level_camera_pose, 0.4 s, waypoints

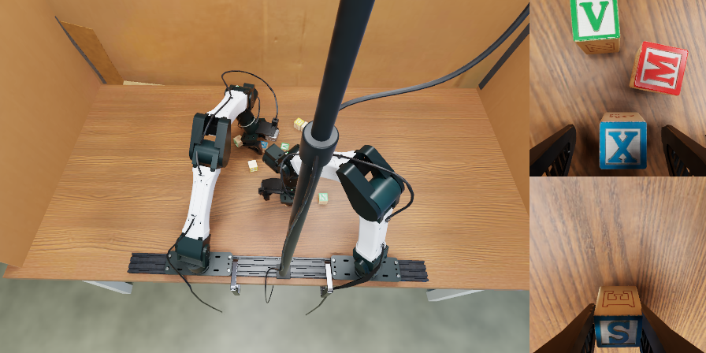R 71 904 414, 1 100 -1, 2 1 100, 29. L -22 907 639, 39 91 -14, -32 0 -95, 66. Camera 930, -1 87 49, 100 1 0
R518726353501600499502501600029 L495727410539591486468500405066

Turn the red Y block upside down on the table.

R518726353501600499502501600059 L495727410539591486468500405000
